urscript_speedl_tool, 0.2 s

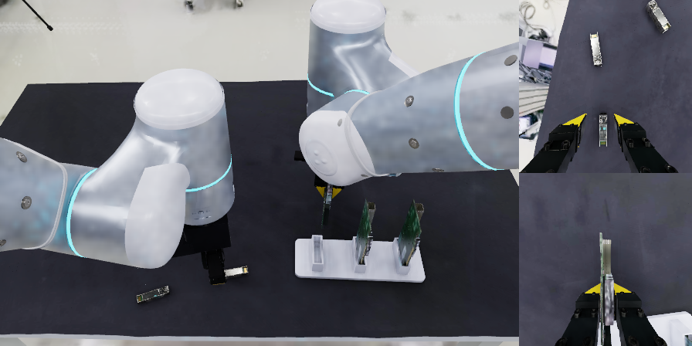R 115 647 537, 1 100 -1, 98 -2 -18, 13. L -93 658 377, 0 100 -2, -19 2 98, 40. Camera 696, -2 74 67, 100 3 0

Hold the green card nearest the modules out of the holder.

speedl(in_tool([0.010, -0.002, -0.049, 0.01, 0.01, 0.00]), a=5) # right
rq_move(255) # right
speedl(in_tool([-0.004, 0.000, -0.058, -0.03, 0.00, 0.00]), a=5) # left
rq_move(115) # left
